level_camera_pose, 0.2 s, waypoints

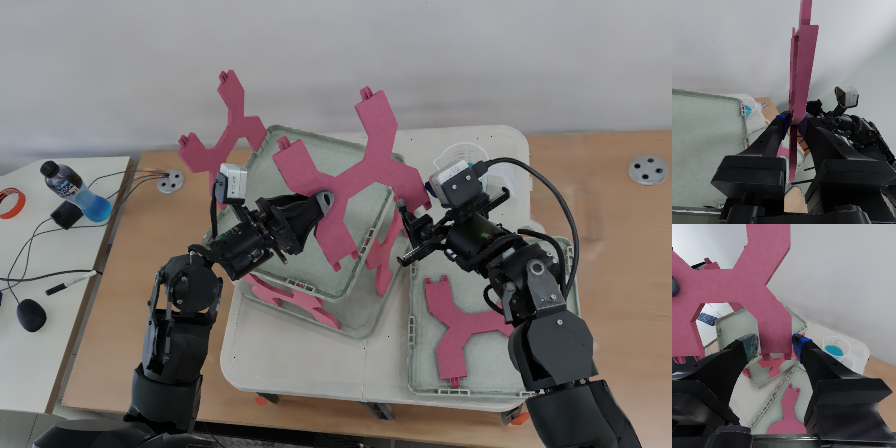R -56 680 408, -59 25 77, 81 16 57, 41. L -160 618 387, 80 13 58, 54 -55 -63, 8. Camera 993, -20 86 48, 97 23 0
R486670352441525577581516557041 L460655347580513558554445437008

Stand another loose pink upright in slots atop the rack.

R486670352441524577581516557000 L460655347581514558555445437000
